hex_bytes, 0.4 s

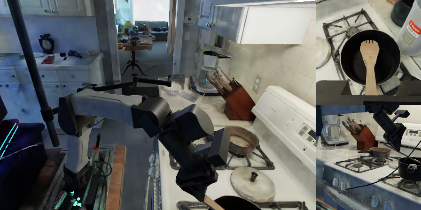R 115 421 287, 63 72 -29, -42 0 -91, 20. Camera 602, 1 49 87, 100 -1 0

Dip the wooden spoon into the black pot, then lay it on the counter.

77266B5ED86A9EE7B4FFF
